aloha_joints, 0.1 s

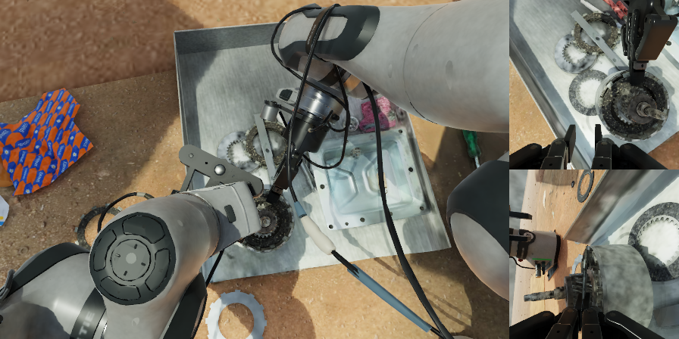R joints 34 35 -24 -111 55 88 -79, 397 -29 107, -64 58 -50, 49 -19 -85, 4. L joints -26 -18 -6 -166 0 170 8, 377 81 173, 33 -17 -93, -63 -77 -9, 25. Camera 203 54 784, 36 -8 -93, -23 -97 0
[-0.454, -0.318, -0.102, -2.896, -0.004, 2.961, 0.140, 0.28, 0.587, 0.614, -0.423, -1.936, 0.952, 1.541, -1.385, 0.04]

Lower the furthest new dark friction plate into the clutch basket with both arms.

[-0.452, -0.318, -0.099, -2.894, -0.003, 2.963, 0.141, 0.29, 0.588, 0.617, -0.423, -1.936, 0.949, 1.542, -1.384, 0.00]
